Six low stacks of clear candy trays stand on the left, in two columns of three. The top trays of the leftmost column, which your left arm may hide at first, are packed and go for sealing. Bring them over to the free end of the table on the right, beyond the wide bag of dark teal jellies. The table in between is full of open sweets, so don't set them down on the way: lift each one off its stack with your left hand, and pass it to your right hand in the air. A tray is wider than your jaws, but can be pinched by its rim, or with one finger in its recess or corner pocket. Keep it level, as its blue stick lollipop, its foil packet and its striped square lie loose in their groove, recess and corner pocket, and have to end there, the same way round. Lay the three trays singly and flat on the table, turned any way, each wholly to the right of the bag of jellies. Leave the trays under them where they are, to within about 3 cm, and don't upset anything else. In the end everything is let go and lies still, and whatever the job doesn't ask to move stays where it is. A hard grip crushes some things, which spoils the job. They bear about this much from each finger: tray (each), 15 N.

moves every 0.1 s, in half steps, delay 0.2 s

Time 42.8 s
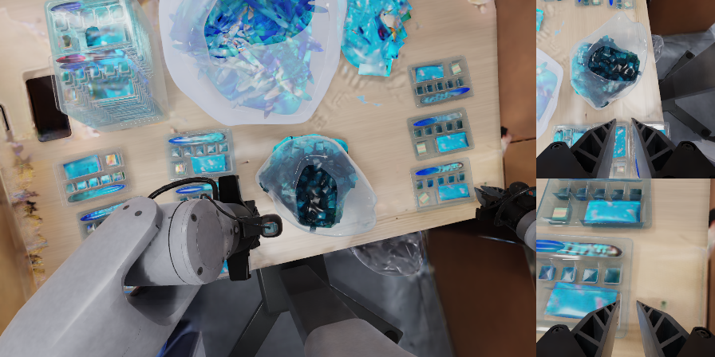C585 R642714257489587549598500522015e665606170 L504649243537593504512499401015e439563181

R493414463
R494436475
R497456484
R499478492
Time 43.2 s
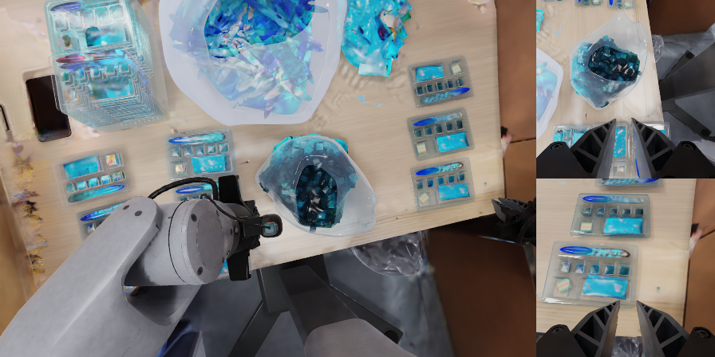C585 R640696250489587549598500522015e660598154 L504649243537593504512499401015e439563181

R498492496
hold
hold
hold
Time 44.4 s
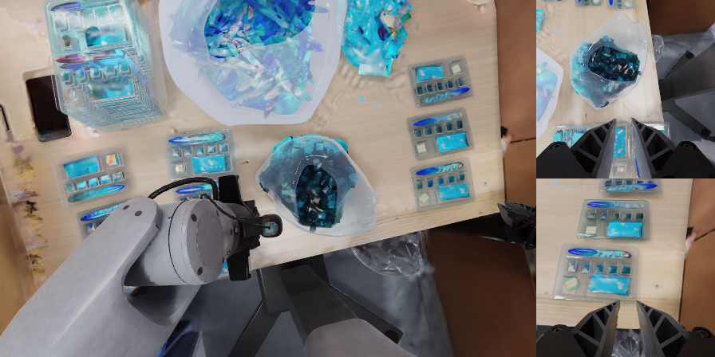C585 R640692248489587549598500521015e657596150 L504649243537593504512499401015e439563181

hold
hold
hold
hold
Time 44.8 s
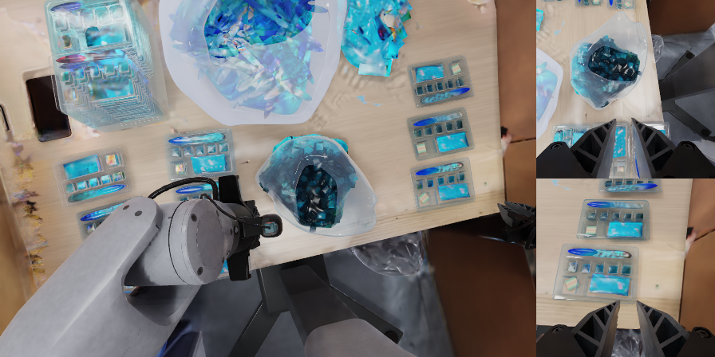C585 R640692248489587549598500521015e657596150 L504649243537593504512500401015e439563181

done
